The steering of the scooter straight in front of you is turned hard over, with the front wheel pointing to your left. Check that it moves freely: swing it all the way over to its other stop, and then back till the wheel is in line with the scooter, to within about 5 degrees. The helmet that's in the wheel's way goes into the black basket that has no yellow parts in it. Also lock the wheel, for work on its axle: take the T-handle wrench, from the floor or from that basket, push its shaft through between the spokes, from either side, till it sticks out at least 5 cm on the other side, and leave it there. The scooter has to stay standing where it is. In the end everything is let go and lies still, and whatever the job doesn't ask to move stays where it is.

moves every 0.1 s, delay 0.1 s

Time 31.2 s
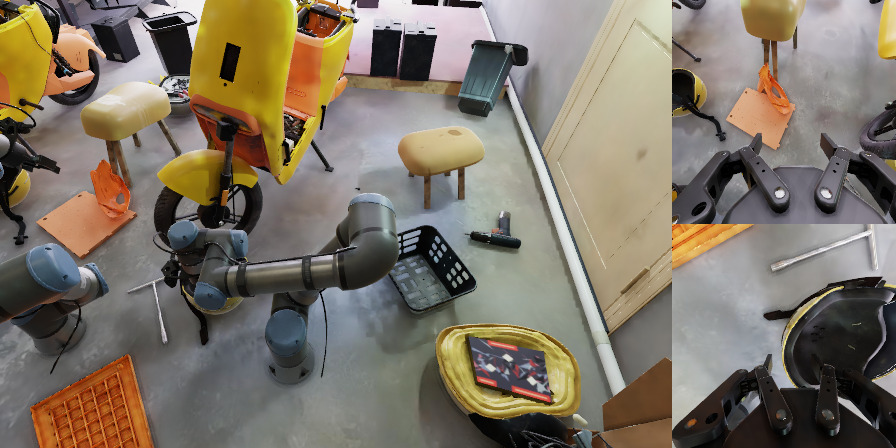C547 R401763408500600500484500599062 L259702494505588548600499491087

R500528499500501500494
R500514500500501500460
R500507500500500500460
R499500500500500500460
R500500500500500500460
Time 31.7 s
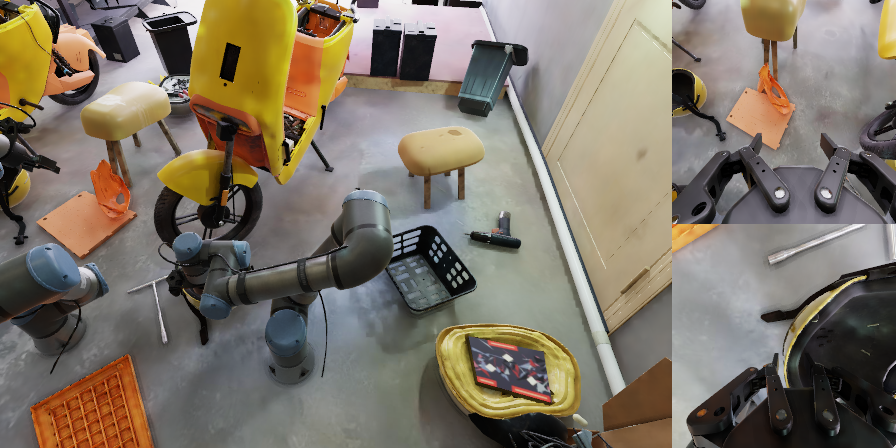C547 R401772407500600500485500599034 L259702494505588548600499491087

R500500500500500500473
R500500500500500500476
R500500500500500500476
R500500500500500500476
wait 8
R501494497
R502488494
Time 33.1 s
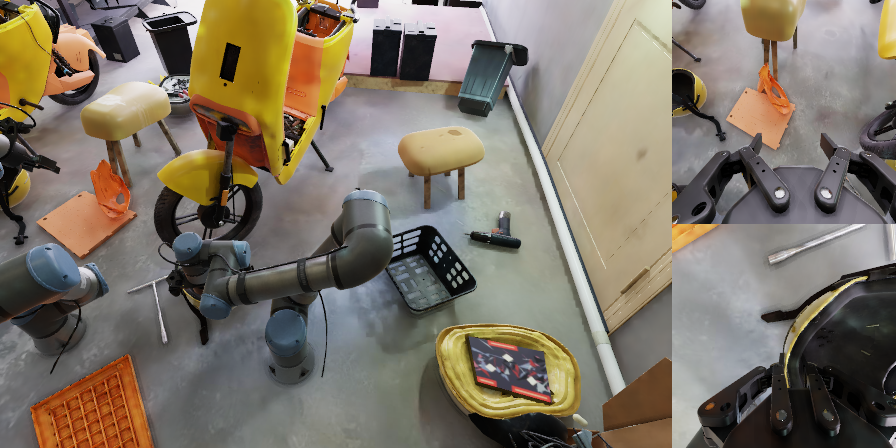C547 R401772407500600500485500599024 L259702494505588548600499491087

R505473486
R506463480499499501490
R511452479496495502490
R514449481493492503490
R521442487487484504490
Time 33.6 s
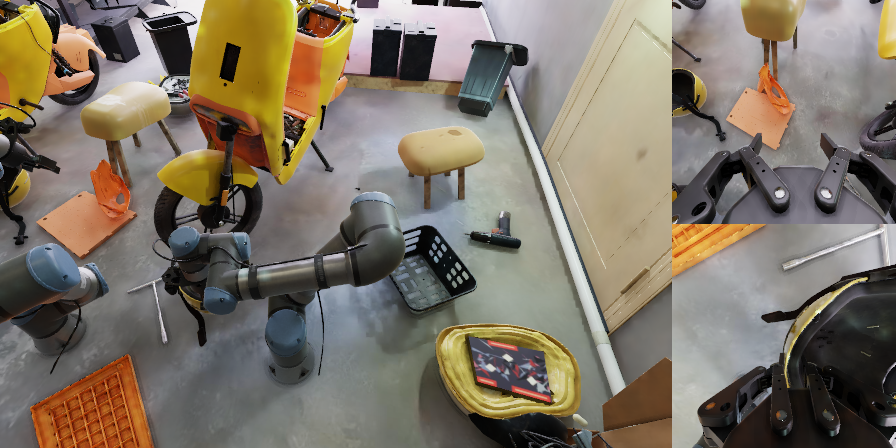C547 R404758400499600497482502598024 L259702494505588548600499491087

R525438490483480506490
R534438497480479507490
R539441500481482507490
R548449507484488506490
R552454511486492505490
